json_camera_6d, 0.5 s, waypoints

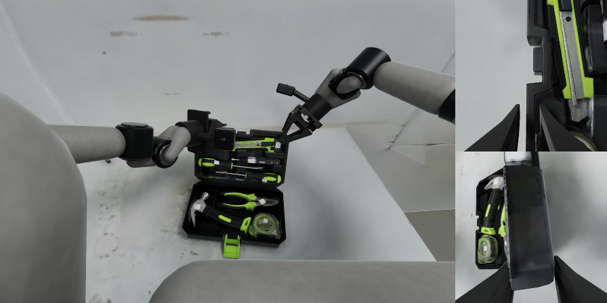R 148 -34 597, -66 68 31, 18 -25 95, 35. L -14 -59 588, 65 -17 74, -5 96 27, 18. Base. Camera 543, -1 -70 -71
{"right": {"position": [0.148, -0.034, 0.597], "rotation": [-0.724, -0.689, -0.039, 0.184, -0.247, 0.951], "gripper": 0.035}, "left": {"position": [-0.014, -0.059, 0.588], "rotation": [0.761, 0.206, -0.615, -0.046, 0.963, 0.266], "gripper": 0.018}, "base": [0.000, 0.000, 0.000]}

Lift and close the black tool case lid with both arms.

{"right": {"position": [0.148, -0.034, 0.597], "rotation": [-0.724, -0.689, -0.039, 0.184, -0.247, 0.951], "gripper": 0.023}, "left": {"position": [-0.054, -0.044, 0.560], "rotation": [0.759, 0.036, -0.650, -0.041, 0.999, 0.007], "gripper": 0.027}, "base": [0.000, 0.000, -0.001]}
